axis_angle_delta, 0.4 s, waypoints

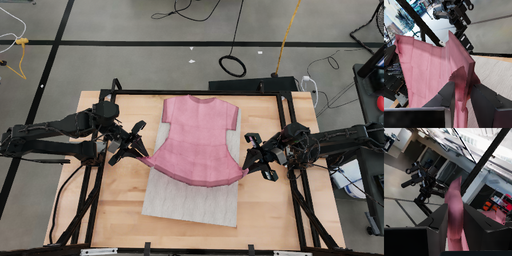R -109 -160 309, -63 76 15, 68 46 57, 12. L -67 174 298, -56 -79 -27, -57 60 -56, 12. Camera -293 11 1046, 41 1 -91, 1 -100 0

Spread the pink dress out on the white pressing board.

right position: -5.9 1.5 -7.1; rotation: -0.57 -0.71 0.42 22.0; gripper: 0.0
left position: -5.9 0.0 -7.0; rotation: 0.40 -0.83 -0.39 22.3; gripper: 0.0
